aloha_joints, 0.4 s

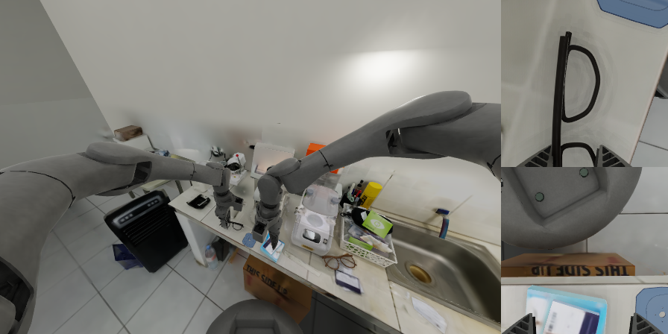R joints 52 -27 -127 -118 11 -22 54, 384 -38 110, 0 0 -100, 47 88 0, 68. L joints -33 32 116 -84 -23 37 -51, 526 157 26, 0 0 -100, -98 17 0, 29. Base. Camera 51 24 712, 84 1 -54, 1 -100 0
[-0.584, 0.558, 2.029, -1.466, -0.396, 0.648, -0.896, 0.24, 0.915, -0.464, -2.214, -2.058, 0.190, -0.390, 0.948, 0.57, 0.000, 0.000, 0.000]

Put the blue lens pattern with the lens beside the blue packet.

[-0.555, 0.554, 2.014, -1.445, -0.379, 0.643, -0.901, 0.21, 0.907, -0.480, -2.205, -2.065, 0.169, -0.394, 0.960, 0.57, 0.000, 0.000, 0.000]
